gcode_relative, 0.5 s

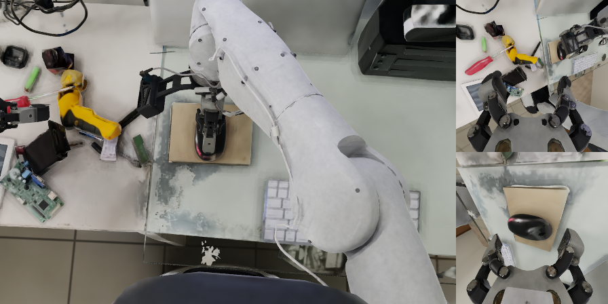R 440 43 38, -33 8 -94, 95 5 -32, 119. L 407 322 198, 40 -47 -79, -22 -88 41, 101. Camera 196 -6 915, 22 1 -98, 6 -100 0

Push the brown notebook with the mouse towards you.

T1 G91 G1 X-18.0 Y-0.6 Z-10.3 A-0.4 B1.3 C-0.2 S120.2
T2 G91 G1 X0.0 Y0.0 Z0.0 A0.0 B0.0 C0.0 S100.1
